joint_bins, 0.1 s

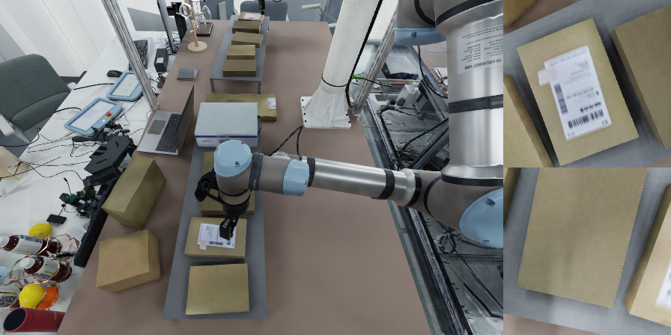R joints 88 -105 105 -94 133 -10, 370 -825 208, -8 -3 -100, 16 -99 2, 88. L joints -87 -80 -107 -90 -133 14, 435 784 246, 4 5 -100, -36 -93 -6, 88. Camera 376 1055 918, 2 -58 -81, -100 -3 0

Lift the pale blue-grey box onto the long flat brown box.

121 128 134 128 129 144 255 129 127 127 128 128 122 255
